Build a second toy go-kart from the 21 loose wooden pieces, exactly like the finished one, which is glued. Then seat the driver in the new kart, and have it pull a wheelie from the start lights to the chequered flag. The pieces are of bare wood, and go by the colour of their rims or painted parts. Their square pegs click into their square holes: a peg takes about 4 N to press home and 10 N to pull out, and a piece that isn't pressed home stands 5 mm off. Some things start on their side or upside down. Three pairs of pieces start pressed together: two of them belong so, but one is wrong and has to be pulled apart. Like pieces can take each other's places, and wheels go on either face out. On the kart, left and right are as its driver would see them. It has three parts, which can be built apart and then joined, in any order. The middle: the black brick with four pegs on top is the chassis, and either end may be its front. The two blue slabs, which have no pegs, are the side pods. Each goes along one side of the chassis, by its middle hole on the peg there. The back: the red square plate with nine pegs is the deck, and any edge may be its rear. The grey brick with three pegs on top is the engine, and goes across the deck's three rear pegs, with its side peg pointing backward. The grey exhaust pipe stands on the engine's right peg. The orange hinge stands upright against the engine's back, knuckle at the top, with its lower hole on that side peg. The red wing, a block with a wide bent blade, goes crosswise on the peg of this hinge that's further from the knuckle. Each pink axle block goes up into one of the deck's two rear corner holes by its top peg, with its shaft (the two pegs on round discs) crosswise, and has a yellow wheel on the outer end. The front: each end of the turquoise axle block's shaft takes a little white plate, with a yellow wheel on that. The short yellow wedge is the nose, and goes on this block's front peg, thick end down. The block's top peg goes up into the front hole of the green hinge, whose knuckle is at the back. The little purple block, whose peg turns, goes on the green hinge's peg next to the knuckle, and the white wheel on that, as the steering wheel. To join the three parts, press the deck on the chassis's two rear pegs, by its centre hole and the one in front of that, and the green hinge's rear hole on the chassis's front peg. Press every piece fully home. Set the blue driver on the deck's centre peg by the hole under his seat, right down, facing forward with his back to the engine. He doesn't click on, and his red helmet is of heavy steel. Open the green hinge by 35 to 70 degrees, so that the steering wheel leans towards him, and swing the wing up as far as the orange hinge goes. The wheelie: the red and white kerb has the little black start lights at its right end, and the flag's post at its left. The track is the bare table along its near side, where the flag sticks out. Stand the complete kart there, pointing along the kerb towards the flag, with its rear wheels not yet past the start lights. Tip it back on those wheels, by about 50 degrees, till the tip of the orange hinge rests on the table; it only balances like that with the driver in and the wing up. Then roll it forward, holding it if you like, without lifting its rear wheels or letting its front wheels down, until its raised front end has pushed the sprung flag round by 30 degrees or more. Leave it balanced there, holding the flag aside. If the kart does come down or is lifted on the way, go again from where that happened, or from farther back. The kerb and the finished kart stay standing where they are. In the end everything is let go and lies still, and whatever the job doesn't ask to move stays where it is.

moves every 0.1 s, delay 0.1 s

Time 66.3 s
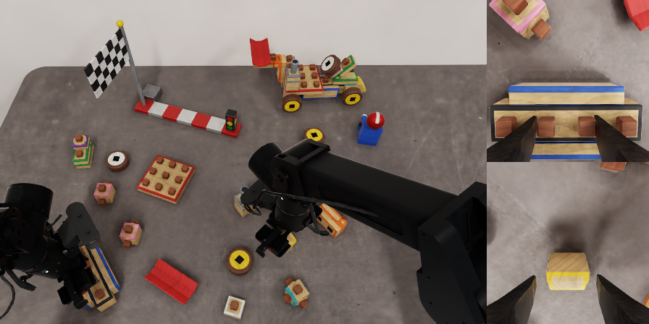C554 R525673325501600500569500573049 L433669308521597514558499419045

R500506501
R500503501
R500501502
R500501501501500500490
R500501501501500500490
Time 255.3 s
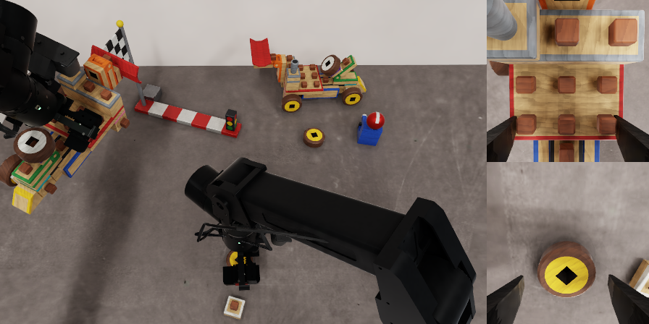C554 R501671315500600500505500400068 L433615350501590543590518460077

L498499501
hold
hold
hold
hold
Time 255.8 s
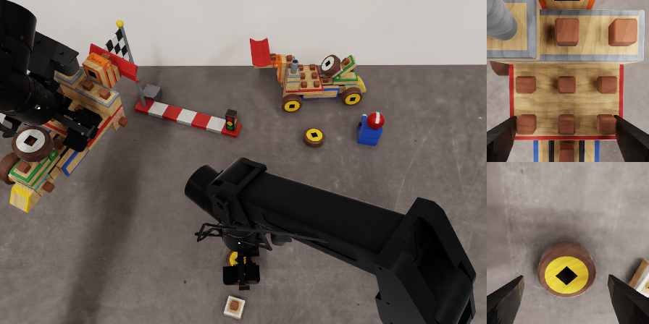C554 R501671315500600500505500400068 L432615350500590544590519460077

R500504500
R500508500500501499500
R500507499
R501508498
R501509498
R500511498
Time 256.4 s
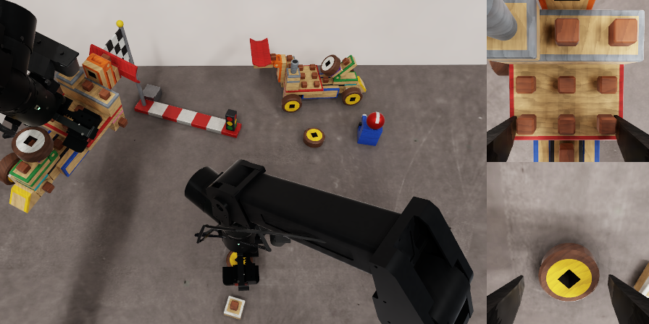C554 R501673316500600500505500400068 L432615350500590544590520460077

R500509499
R500508499
R500507498
R501506498
R501505498
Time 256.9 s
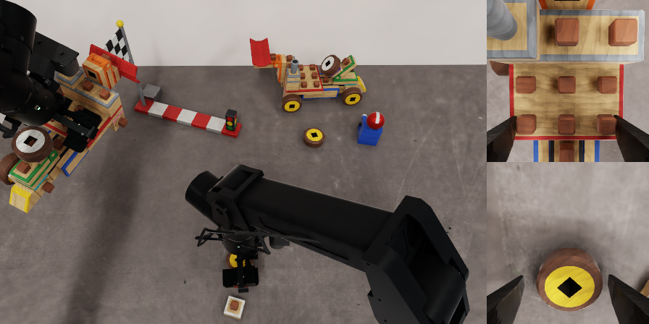C554 R501676316500600501505501400068 L432615350500590544590520460077

R501504498499500500491
R501504498499500499491
R501503498499500499495
R501502498
R500501498
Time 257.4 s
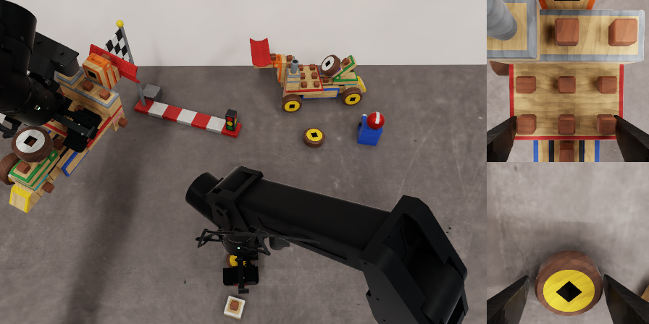C554 R501677316500600500505500400060 L432615350500590544590520460077

hold
R500501499499500500478
R500500499500500500478
R499500499500500500488
R499500500500500500488
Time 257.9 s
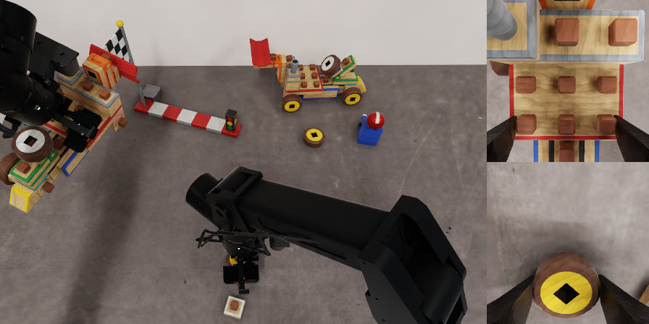C554 R501677315501600500505500400051 L432615350500590544590520460077

R500500500500500500488
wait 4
R500492500
R500483500
R499469495500496501490
R499458490500492501490
R497461469500481500490
R495469451499473499490
